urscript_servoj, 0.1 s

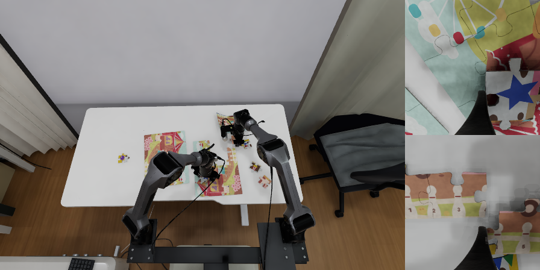R joints 20 147 -117 0 64 -71, 462 -130 34, -1 0 -100, 100 3 -1, 62. L joints -46 127 -70 4 39 -26, 255 41 22, -3 2 -100, -40 -92 -1, 56. Camera -142 33 1144, 50 2 -87, -1 -100 -2
servoj([0.3562, 2.5599, -2.0478, -0.0022, 1.1108, -1.2429]) # right
rq_move(98) # right
servoj([-0.8010, 2.2158, -1.2245, 0.0623, 0.6792, -0.4451]) # left
rq_move(112) # left

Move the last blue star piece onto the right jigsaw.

servoj([0.3768, 2.5588, -2.0896, -0.0139, 1.1430, -1.2173]) # right
rq_move(104) # right
servoj([-0.8367, 2.2169, -1.2772, 0.0649, 0.6824, -0.4877]) # left
rq_move(117) # left
